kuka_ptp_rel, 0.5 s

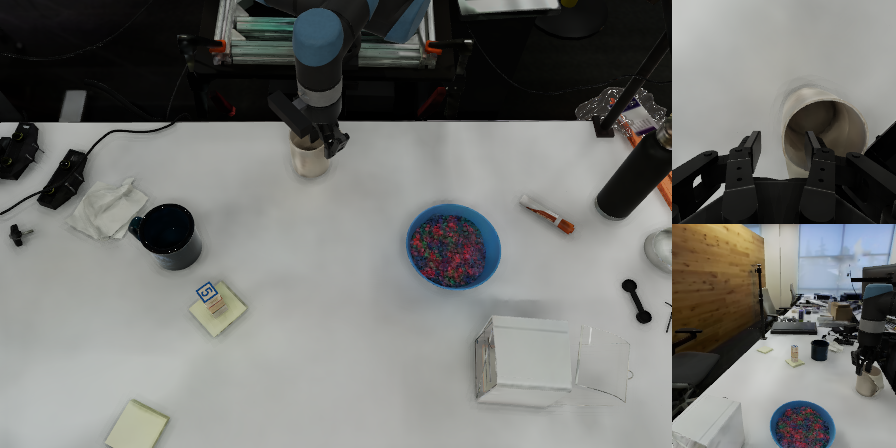R joints -208 -103 149 -136 -90 23, 306 -9 115, 0 0 -100, -77 -64 0, 40. Camera 964 19 1060, -45 0 -89, 0 100 0

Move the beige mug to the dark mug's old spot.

PTP_REL {A1 -0.04, A2 3.40, A3 1.34, A4 -4.75, A5 0.00, A6 -0.04}
GRIP(40.0)
